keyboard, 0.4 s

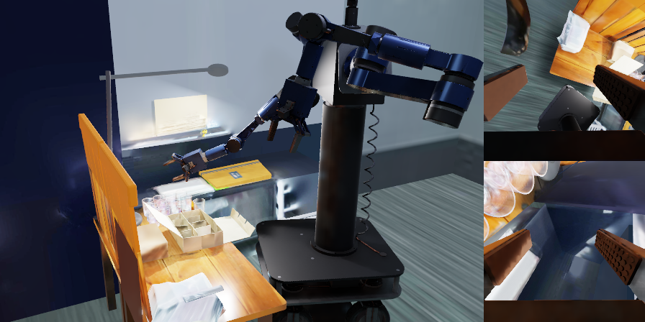R -327 786 2008, -90 43 13, -43 -90 -5, 75. L 107 420 1268, -29 96 -5, -69 -17 70, 75. Camera 949, 0 34 94, 100 0 0

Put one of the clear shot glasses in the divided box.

R> a1 f17 s26 k7 q1 l18
